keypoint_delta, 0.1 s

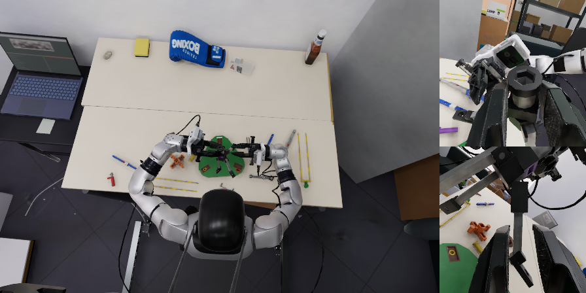R 65 891 301, -100 -5 1, 4 -62 79, 20. L 14 828 278, 99 -3 -16, -16 -27 -95, 24. Camera 1079, 1 94 33, 100 -1 0

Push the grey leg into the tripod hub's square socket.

R513502499500502501501498508 L499498500504507523496493477
